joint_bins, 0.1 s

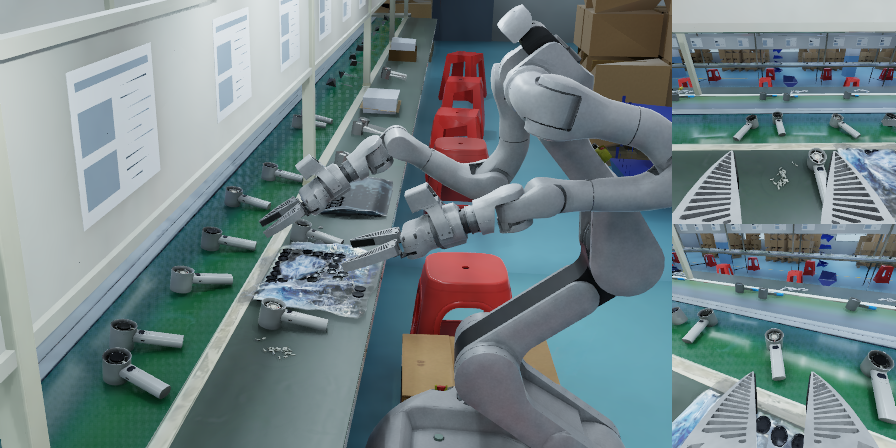R joints -53 -13 -6 -127 6 -63 12, 610 -125 146, 79 30 -53, 36 -93 2, 68. L joints 127 -3 -9 -164 -5 18 -7, 344 257 239, 94 0 -35, -1 -100 -1, 119. Camera 157 1777 865, 13 -93 -34, -99 -14 0

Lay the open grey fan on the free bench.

138 126 123 142 133 132 128 132 128 128 128 128 128 128 128 251
